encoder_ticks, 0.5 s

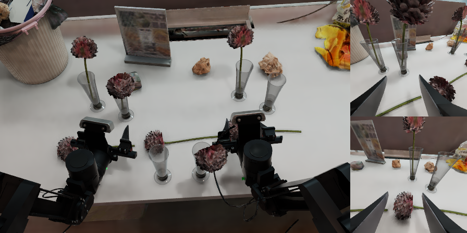R joints 24 111 41 58 20 3, 463 -155 77, 97 7 -24, 8 -100 1, 69. L joints -18 108 33 66 -4 0, 447 179 85, 96 -22 -19, -22 -98 0, 70. Camera -7 -16 849, 53 4 -84, 1 -100 -4
2324,3316,2520,2703,2276,2084,69,1847,3276,2427,2801,1999,2053,70

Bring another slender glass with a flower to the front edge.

2349,3381,2684,2588,2433,2128,70,1858,3301,2465,2787,2010,2055,70
